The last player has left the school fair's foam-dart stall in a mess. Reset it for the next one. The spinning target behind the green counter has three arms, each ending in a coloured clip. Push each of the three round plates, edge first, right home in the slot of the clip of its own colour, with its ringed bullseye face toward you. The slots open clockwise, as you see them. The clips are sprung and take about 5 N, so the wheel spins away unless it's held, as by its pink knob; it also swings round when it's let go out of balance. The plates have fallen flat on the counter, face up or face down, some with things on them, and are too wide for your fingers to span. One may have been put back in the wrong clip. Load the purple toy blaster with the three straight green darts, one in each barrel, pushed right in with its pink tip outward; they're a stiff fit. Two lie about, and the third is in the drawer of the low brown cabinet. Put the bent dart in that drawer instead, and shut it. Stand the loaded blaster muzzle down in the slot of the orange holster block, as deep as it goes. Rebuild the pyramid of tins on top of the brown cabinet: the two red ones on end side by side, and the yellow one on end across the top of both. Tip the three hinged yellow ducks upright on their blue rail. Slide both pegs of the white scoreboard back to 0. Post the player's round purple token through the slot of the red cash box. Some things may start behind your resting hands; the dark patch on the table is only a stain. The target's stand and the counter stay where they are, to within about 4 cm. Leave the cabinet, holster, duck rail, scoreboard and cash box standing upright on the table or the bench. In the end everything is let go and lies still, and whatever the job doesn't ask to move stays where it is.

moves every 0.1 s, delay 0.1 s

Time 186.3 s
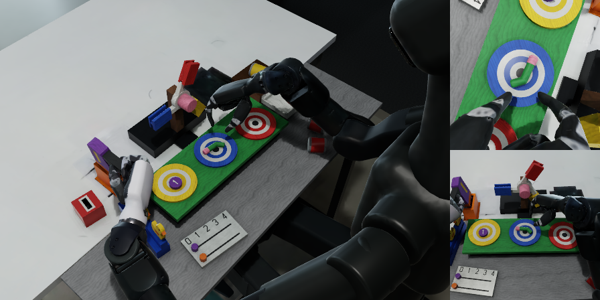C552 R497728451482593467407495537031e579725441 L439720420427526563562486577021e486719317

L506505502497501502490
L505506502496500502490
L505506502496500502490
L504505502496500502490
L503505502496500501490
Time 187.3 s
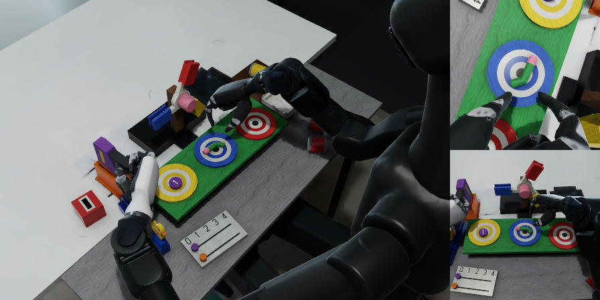C552 R497728451482593467407495537031e579725441 L441722423425528560562497578021e486718317

L501503503495500500490
L500503503495500498490
L499502503496500497490
L499501503497500497490
L499502503497500497490
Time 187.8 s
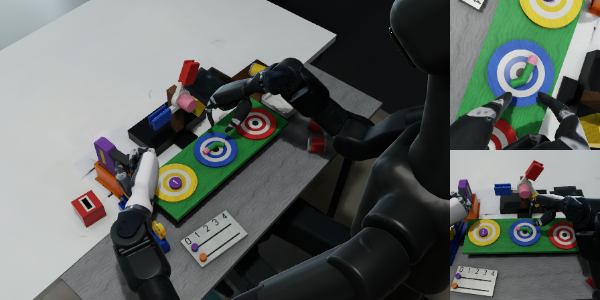C552 R497728451482593467407495537031e579725441 L441723425426533558562501579021e484716318

L498502503496500496490
L499503502497501497490e494491501
L500504501e495493499
L500506500
L500506500
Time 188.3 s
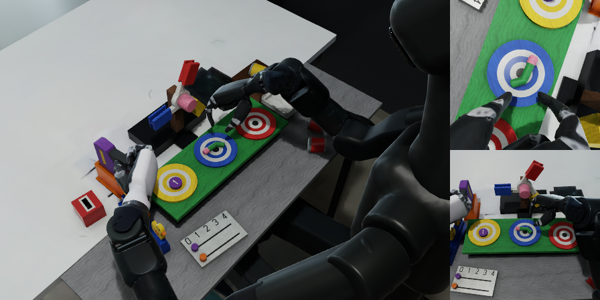C552 R497728451482593467407495537031e579725441 L440724425427538557562501578021e482713319

L500505500
L501503500
L501502500
L501502500
L500502500
L500502500
L500502500
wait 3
L500504500
L500507500
L500509499
L500510499
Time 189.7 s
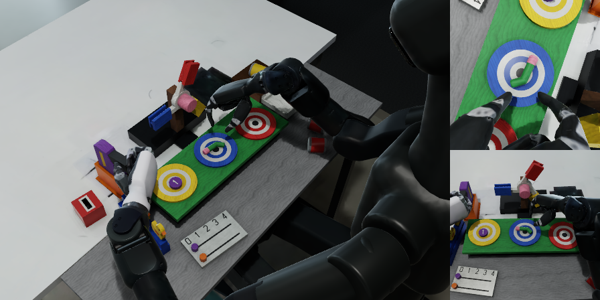C552 R497728451482593467407495537031e579725441 L440725426427538557562501578021e482714320

L501508499
L501509499
L501510499
L501508499
L501506499
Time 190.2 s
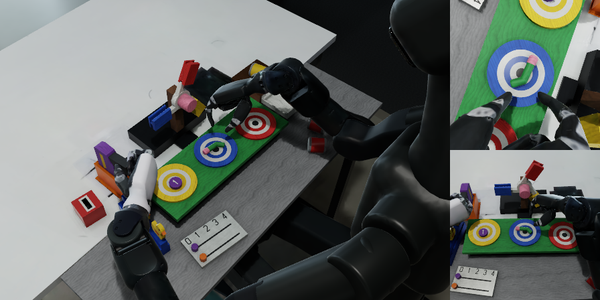C552 R497728451482593467407495537031e579725441 L440728426427538557562501578021e483715320

L501504499
L501504499
L501504499
L501504499
L501504499
L501504500
L501503500
L500503499
L500502499
L500502500
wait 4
R494505493502499496500 L500500500500499500527
R488511486503498493500 L500499500500499500527
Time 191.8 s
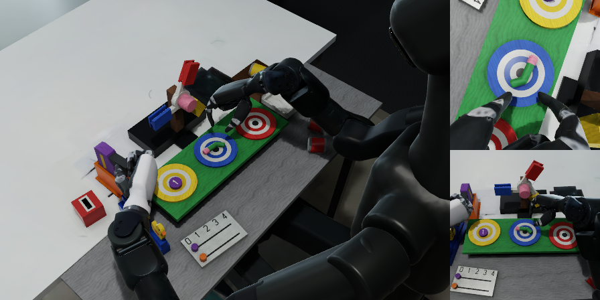C552 R497728451482593467407495537031e579725441 L440728426427537557562501578021e483715320

R483512480503496491500 L501500500500500500517
R481511480503496491500 L500497500501500500505
R486504487502498495500 L505487496
R492498494 L511479491
R497497499 L515475487501499498500
